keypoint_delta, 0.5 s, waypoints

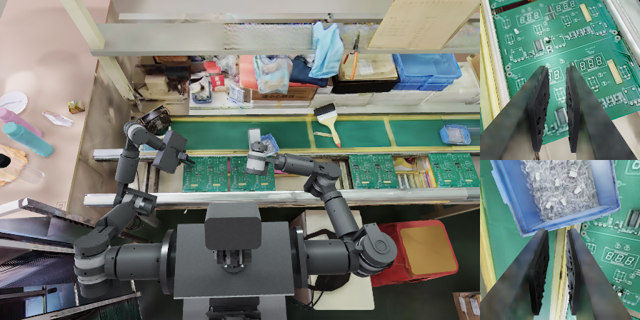R 81 1113 496, 1 92 39, 10 38 -92, 12. L -195 1127 429, 59 79 -14, -30 5 -95, 11. Camera 1302, 2 93 37, 100 -2 0

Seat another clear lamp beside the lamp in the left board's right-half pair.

R537506510481483526540473558 L500500500501500504499500496
